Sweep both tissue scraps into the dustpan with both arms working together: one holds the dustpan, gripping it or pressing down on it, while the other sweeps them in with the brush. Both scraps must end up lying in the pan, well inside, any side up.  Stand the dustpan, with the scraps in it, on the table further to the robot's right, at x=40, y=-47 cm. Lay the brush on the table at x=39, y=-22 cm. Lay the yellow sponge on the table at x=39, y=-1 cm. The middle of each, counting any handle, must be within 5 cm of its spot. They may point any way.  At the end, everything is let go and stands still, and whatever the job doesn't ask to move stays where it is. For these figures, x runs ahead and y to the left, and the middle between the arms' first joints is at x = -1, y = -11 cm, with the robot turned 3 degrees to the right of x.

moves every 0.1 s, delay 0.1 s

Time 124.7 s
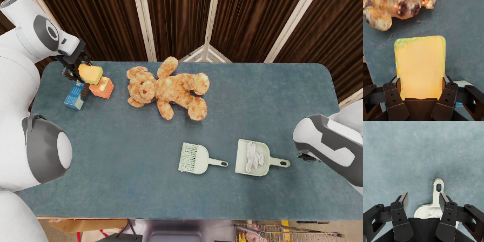C568 R609689297498600500481500402052e568556213 L404687375523597495466503406057e423592268

L498502499
L497502501
L497502502
L497501503
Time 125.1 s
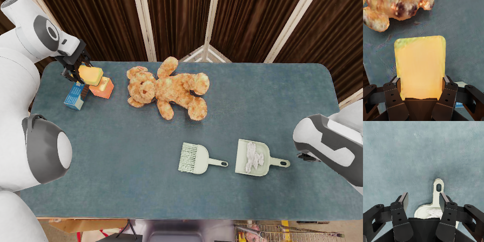C568 R609689297498600500481500402052e568556213 L404688374523597493466502406057e423592268

L498501504
L499501504
L499502503
L499501502
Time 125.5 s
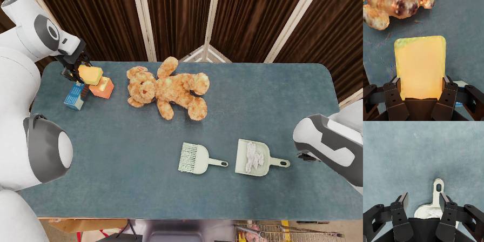C568 R609689297498600500481500402052e568556213 L404688374522597493466501406057e423592268

hold
hold
hold
hold
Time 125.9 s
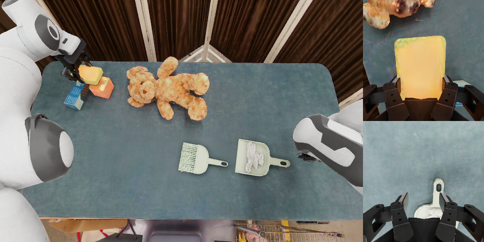C568 R609689297498600500481500402052e568556213 L403688375522597493467501406057e423593268

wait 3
L511500488501501501490
L521501476
L521500476
L527498466501500503490
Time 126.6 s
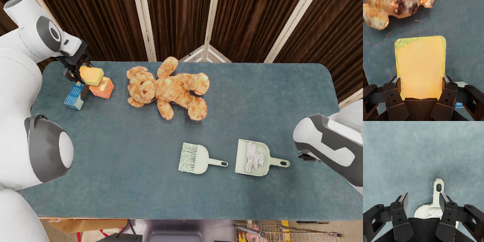C568 R609689297498600500481500402052e568556213 L405689374521597493466501406057e424592268

L530495460501500503490
L533494454502499504490
L528494458502499503490
L527494455502499503490
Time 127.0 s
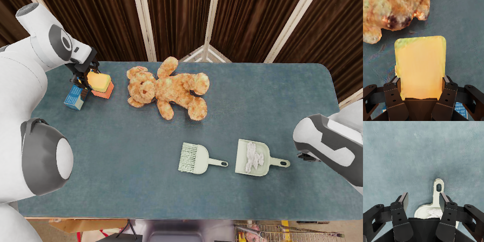C568 R609689297498600500481500402052e568556213 L413690367519598493466500406057e428584263

L527495453501499503490
L529496450501499503490
L524496456502499503490
L526497455502499503490
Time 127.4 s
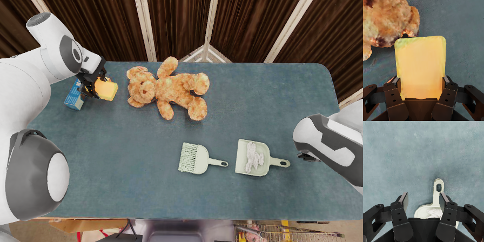C568 R609689297498600500481500402052e568556213 L421690357516598493466499406057e432576256

L526498454502499503490
L529499451502499503490
L524499457502499503490
L525501456502499503490
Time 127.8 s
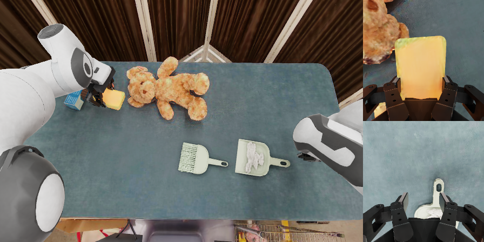C568 R609689297498600500481500402052e568556213 L429691348513599494465499406057e435570249

L525503455502499503490
L527506453503499503490
L522504459502499502490
L523505457502499502490
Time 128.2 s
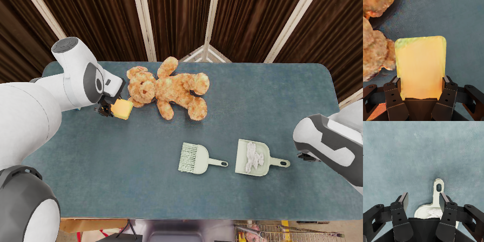C568 R609689297498600500481500402052e568556213 L437693338511599494465498406057e437566243

L523506457502499502490
L526508454503499503490
L522506459503499503490
L523507458503499503490
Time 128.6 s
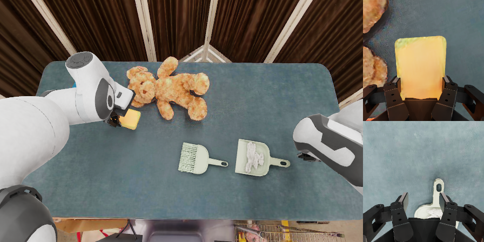C568 R609689297498600500481500402052e568556213 L444696329508600495465498406057e439563238

L523507457502499502490
L525508454502499502490
L520506460502499502490
L520506459503499502490
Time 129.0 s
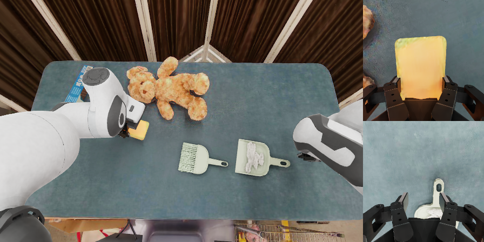C568 R609689297498600500481500402052e568556213 L452700320505600495465497406057e440561234

L521506458503499502490
L524507454503499503490
L519505459502499502490
L520507459502499502490
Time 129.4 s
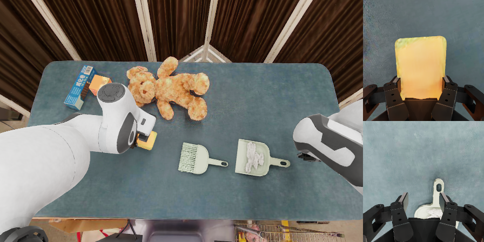C568 R609689297498600500481500402052e568556213 L460703311502600496465497406057e442560231

L520508459503499502490
L520509459503499502490
L519514461
L516517464
